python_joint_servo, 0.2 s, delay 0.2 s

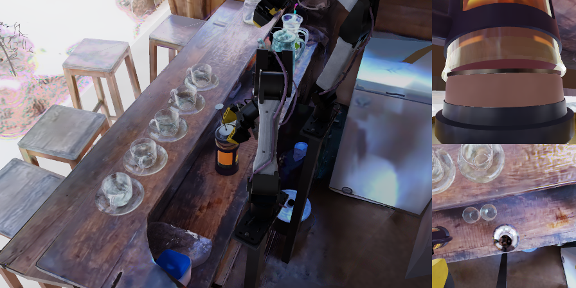R joints -12 77 97 -83 -6 -10, 274 -282 449, 45 1 -89, 0 -100 -1, 94. L joints -64 119 73 -60 -44 70, 241 13 182, 55 48 -69, -64 77 2, 85. Camera -227 858 1080, 37 -60 -71, -85 -52 0
right.servo_j([-0.205, 1.351, 1.690, -1.457, -0.097, -0.183])
right.gripper.move(0.094)
left.servo_j([-1.117, 2.071, 1.278, -1.044, -0.775, 1.229])
left.gripper.move(0.085)

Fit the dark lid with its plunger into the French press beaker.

left.servo_j([-1.163, 2.180, 1.307, -1.111, -0.918, 1.063])
left.gripper.move(0.074)
